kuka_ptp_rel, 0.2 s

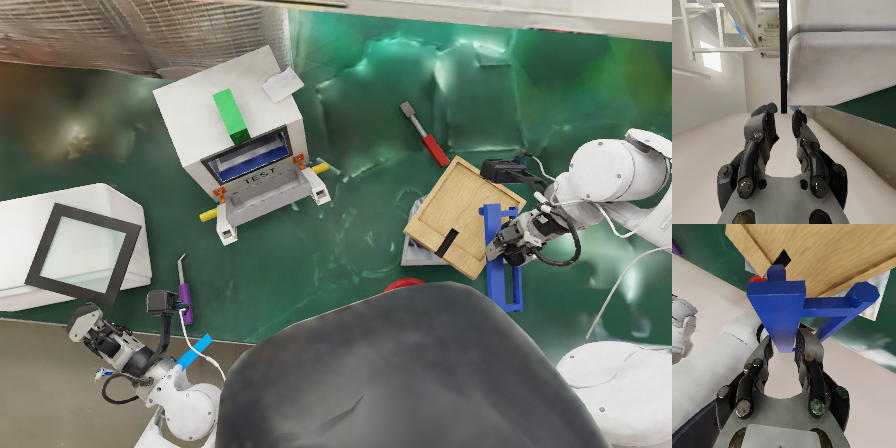R joints -42 15 32 -127 36 21 66, 204 -301 216, -13 46 -88, -15 -89 -44, 31. L joints 103 -46 -54 -114 161 23 -78, 343 376 191, 85 53 1, 2 -1 -100, 19. Camera 179 -8 1038, 19 -7 -98, -34 -94 0

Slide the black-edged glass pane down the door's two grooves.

R: PTP_REL {A1 1.34, A2 -2.09, A3 0.31, A4 -0.94, A5 7.13, A6 7.67, A7 -4.59}
R: GRIP(0.0)
L: PTP_REL {A1 0.31, A2 -0.10, A3 -0.32, A4 -0.20, A5 0.05, A6 -0.11, A7 0.15}
L: GRIP(18.4)
